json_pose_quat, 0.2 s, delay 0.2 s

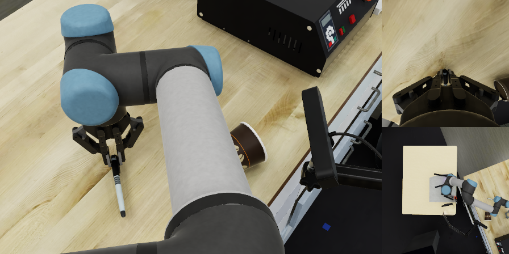R 646 -130 35, -17 6 -98, -31 -95 0, 14. Camera 145 0 773, 52 -31 -79, -51 -86 1
{"arm": {"position": [0.646, -0.130, 0.035], "rotation": [0.015, -0.983, 0.157, 0.091], "gripper": 0.014}}

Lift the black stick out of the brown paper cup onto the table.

{"arm": {"position": [0.645, -0.128, 0.027], "rotation": [0.016, -0.983, 0.157, 0.097], "gripper": 0.029}}
